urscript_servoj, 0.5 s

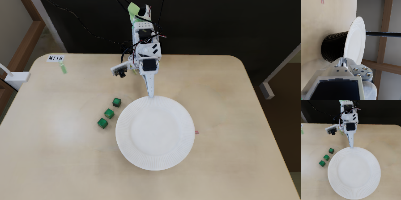R joints -5 -76 78 21 3, 208 16 121, 91 8 -42, 42 4 91, 2. Camera 441 -11 456, -54 6 -84, 5 100 4
servoj([-0.0872, -1.3315, 1.3687, 0.3715, 0.0583])
rq_move(250)

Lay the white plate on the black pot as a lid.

servoj([-0.0633, -1.3150, 1.4141, 0.3093, 0.0567])
rq_move(255)
